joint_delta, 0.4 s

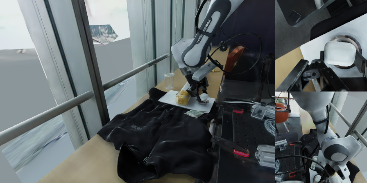R joints -4 35 -12 -118 -13 131 23, 448 -191 25, -42 -18 -89, 39 85 -35, 55. Camera 345 571 404, 54 -73 -42, -82 -56 -8

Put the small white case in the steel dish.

R500500500500503500500512
